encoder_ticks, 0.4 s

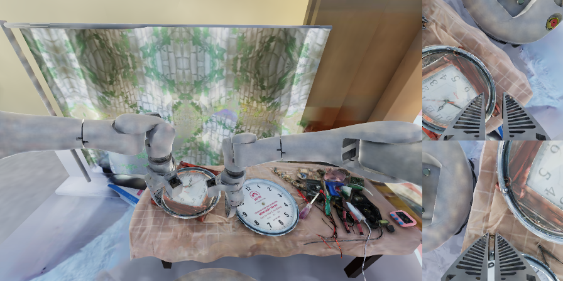R joints 28 -27 -102 -99 13 -58 60, 464 -52 36, 0 0 -100, 98 22 0, 10. L joints -39 57 106 -121 14 19 -78, 462 200 121, 11 10 -99, -68 74 0, 36. Base. Camera 41 26 674, 84 0 -55, 0 -100 1
2367,1738,889,926,2191,1387,2728,10,1604,2696,3258,674,2207,2266,1164,36,0,0,2048

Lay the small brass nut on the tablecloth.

2361,1752,867,952,2215,1404,2695,7,1604,2696,3258,674,2207,2266,1164,37,0,0,2048
